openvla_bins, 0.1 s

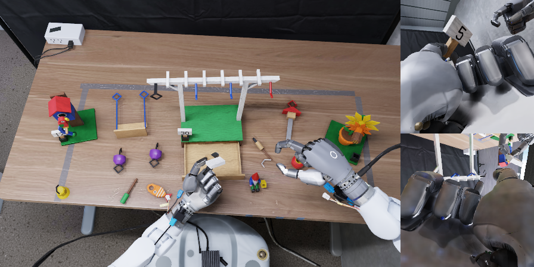R 202 63 907, -78 4 63, 8 100 4, 26, tips -46 -148 234, -42 -179 234, -20 -146 137, 1 -146 132, 19 -154 122. L 23 67 979, 16 -71 -68, 87 -22 44, 10, tips -29 160 228, -30 178 230, -8 146 136, 12 148 131, 31 153 121. Camera 1133, 0 -43 -90

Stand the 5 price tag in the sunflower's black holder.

117 128 128 134 123 124 74 128 128 128 128 128 128 128 128 128 128 128 128 128 128 128 127 128 129 121 134 125 0 128 128 128 128 128 128 128 128 128 128 128 128 128 128 128
